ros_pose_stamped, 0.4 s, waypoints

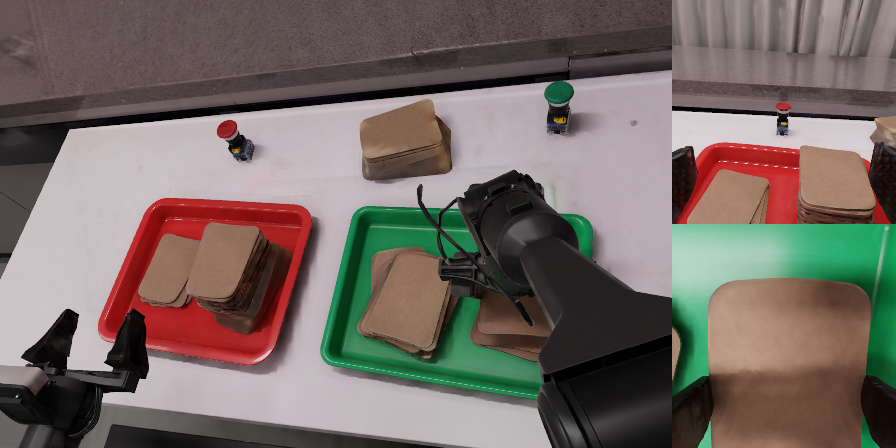R 284 -183 58, 10 -1 -99, -2 -100 0, 84. L 179 290 193, 100 1 -8, 2 -100 4, 100. Camera 10 -212 716, 46 34 -82, 14 -94 -31
right_pose: {position: {x: 0.2838, y: -0.1834, z: 0.0584}, orientation: {x: 0.999, y: -0.011, z: 0.051, w: 0.003}}
right_gripper: {position: 0.0841}
left_pose: {position: {x: 0.1789, y: 0.2903, z: 0.1934}, orientation: {x: 0.734, y: 0.021, z: 0.679, w: 0.009}}
left_gripper: {position: 0.0998}

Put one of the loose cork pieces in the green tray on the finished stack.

right_pose: {position: {x: 0.2801, y: -0.1039, z: 0.0812}, orientation: {x: 0.998, y: -0.047, z: 0.049, w: 0.002}}
right_gripper: {position: 0.0772}
